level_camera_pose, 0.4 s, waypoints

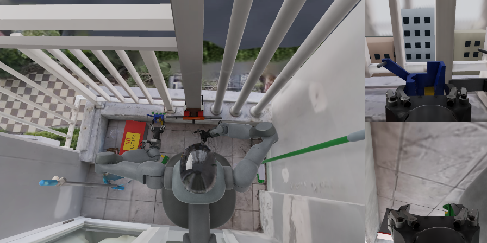R -15 1696 323, -72 68 -10, 23 11 -97, 84. L -283 1528 451, 4 26 97, 100 1 -5, 72. Camera 1834, -6 96 27, 100 7 0
R496924331428568490523511403084 L429882363504526597600501495072

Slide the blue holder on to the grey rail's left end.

L433883362504527596600500496031
